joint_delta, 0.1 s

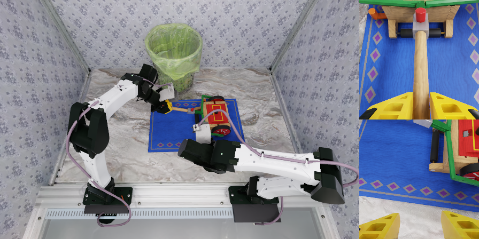R joints 72 73 55 -50 36 56, 175 -75 170, 66 11 -74, 15 -99 -1, 39. L joints -23 111 90 -50 36 58, 363 47 144, 2 -64 -77, -100 -4 1, 14. Camera -112 -2 853, 50 0 -87, 0 -100 -1

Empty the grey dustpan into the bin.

R500500500500500500501 L538462476459486542486
